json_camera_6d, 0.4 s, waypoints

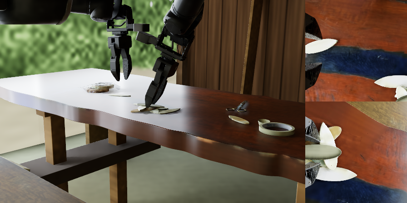R -7 7 1242, -36 87 33, 38 -19 91, 38. L -119 -92 1436, 4 98 18, -56 18 -81, 42. Camera 300, 0 -98 -22
{"right": {"position": [-0.007, 0.007, 1.242], "rotation": [-0.853, -0.454, 0.257, 0.376, -0.192, 0.907], "gripper": 0.038}, "left": {"position": [-0.119, -0.092, 1.436], "rotation": [0.826, 0.068, -0.560, -0.562, 0.175, -0.808], "gripper": 0.042}}

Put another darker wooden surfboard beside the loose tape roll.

{"right": {"position": [-0.007, 0.000, 1.240], "rotation": [-0.853, -0.454, 0.258, 0.376, -0.193, 0.906], "gripper": 0.023}, "left": {"position": [-0.119, -0.092, 1.436], "rotation": [0.826, 0.068, -0.560, -0.562, 0.176, -0.808], "gripper": 0.043}}
